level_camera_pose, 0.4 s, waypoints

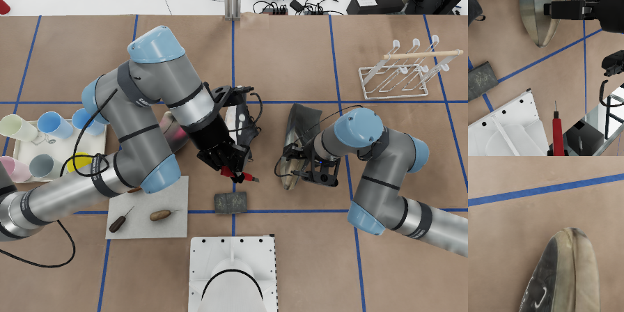R 214 766 200, -12 99 2, -97 -12 20, 88. L 11 558 111, 44 72 -53, 78 -60 -17, 11. Camera 859, 1 96 27, 100 -1 0
R553691300488599502403488520088 L503640278544572447578440483011

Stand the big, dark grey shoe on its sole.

R552701300488599502403488520088 L503639278544572447578440483000
